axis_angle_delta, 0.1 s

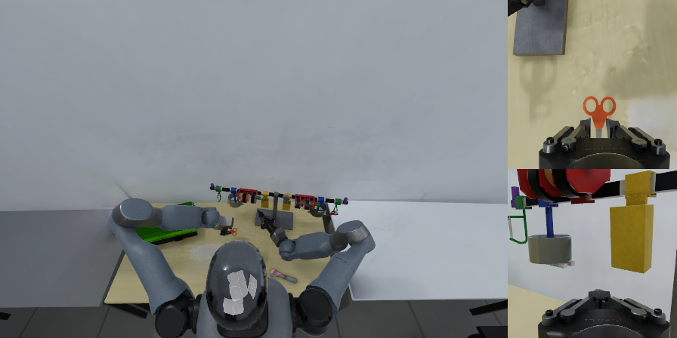R 555 -47 139, 85 50 -13, 51 -86 0, 0. L 454 116 93, 23 -21 -95, -96 12 -26, 21. Camera -111 -51 1242, 68 2 -74, 0 -100 -3

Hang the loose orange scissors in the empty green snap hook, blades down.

right position: 0.0 0.0 0.0
left position: 1.0 1.1 1.3; rotation: -0.68 -0.53 0.51 8.8; gripper: 0.0
